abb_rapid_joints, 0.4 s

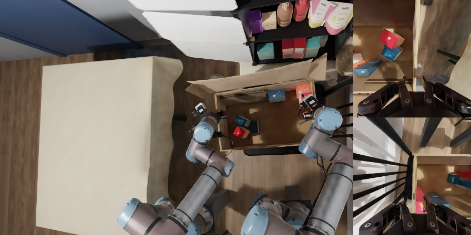R joints 53 -84 120 -133 -84 -34, 493 -419 264, 16 0 -99, 3 100 1, 48. L joints 52 -76 116 -147 -78 -33, 568 48 262, 36 -2 -93, 4 100 -1, 49. Camera 420 -268 1659, 10 36 -93, -12 -92 -37
T_ROB_R: MoveAbsJ [53.3,-84.0,119.5,-132.6,-84.5,-33.8], vmax, fine, tool0;
T_ROB_R: g_MoveTo 47.7;
T_ROB_L: MoveAbsJ [52.4,-76.5,116.5,-147.1,-78.2,-33.3], vmax, fine, tool0;
T_ROB_L: g_MoveTo 48.7;

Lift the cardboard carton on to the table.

T_ROB_R: MoveAbsJ [53.7,-81.7,119.8,-135.2,-84.7,-33.3], vmax, fine, tool0;
T_ROB_R: g_MoveTo 48.5;
T_ROB_L: MoveAbsJ [53.3,-73.8,115.7,-148.7,-78.5,-32.1], vmax, fine, tool0;
T_ROB_L: g_MoveTo 48.3;
